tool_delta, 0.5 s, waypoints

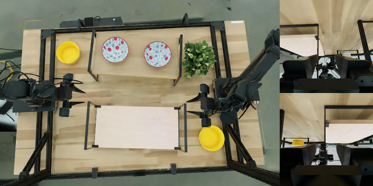R 217 919 117, -86 52 2, -2 0 -100, 40. L -269 905 158, 80 60 -2, 5 -3 100, 39. Camera 1029, -1 98 19, 100 1 0

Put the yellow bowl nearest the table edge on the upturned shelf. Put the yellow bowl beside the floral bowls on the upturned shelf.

R510510486498515498501 L513526485499510502501
